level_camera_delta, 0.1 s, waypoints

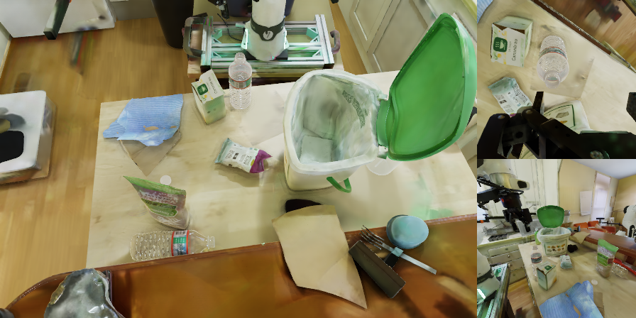R 2 485 649, 12 98 -13, 77 -1 64, 89. Camera 779, -1 89 46, 100 1 0

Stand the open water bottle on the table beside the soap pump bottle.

R487535481493526497500
